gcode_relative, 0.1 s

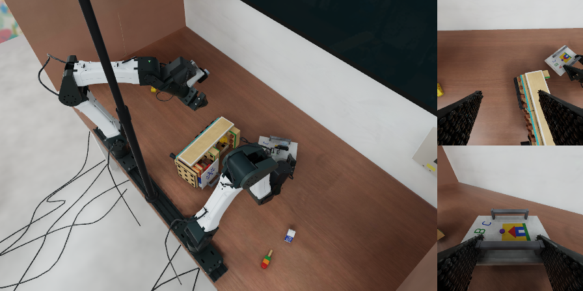R 457 -186 68, 80 55 -25, 57 -82 0, 85. L 310 124 253, 67 0 -75, -2 -100 -2, 91. Camera -168 -549 1070, 38 44 -81, 76 -65 0

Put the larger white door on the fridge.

T1 G91 G1 X-0.6 Y-0.7 Z10.7 A0.0 B-0.3 C0.0 S44.3
T2 G91 G1 X-4.8 Y-3.9 Z-4.4 A0.4 B0.5 C-3.3 S79.4
